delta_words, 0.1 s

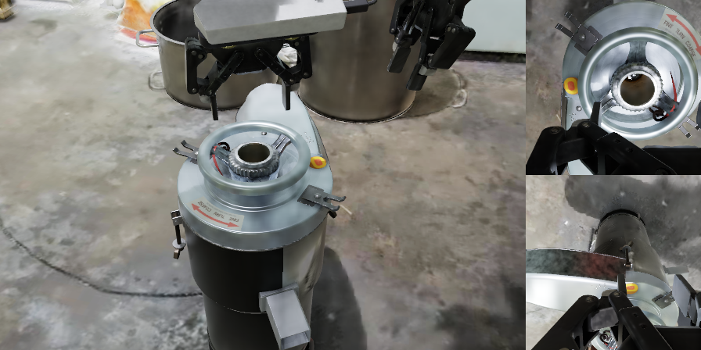R 189 355 615, -26 96 -9, 30 -1 -95, 48. L -20 367 545, 2 100 0, -98 2 -20, 87. Camera 428, -1 66 76, 100 1 0

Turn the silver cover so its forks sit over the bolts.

R left 5 down 2 away 7 ccw 1 tipleft 1 close 1 L right 4 down 1 away 4 tipleft 1
